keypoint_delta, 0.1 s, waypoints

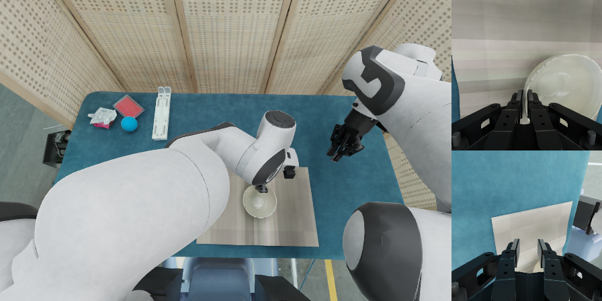R 372 591 225, -27 82 -51, -1 -53 -85, 25. L 126 681 139, 0 97 -26, -1 -26 -97, 6. Camera 759, 1 93 37, 100 -1 0

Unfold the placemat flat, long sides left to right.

R500500500501502504501497496 L500507500501502505501499494
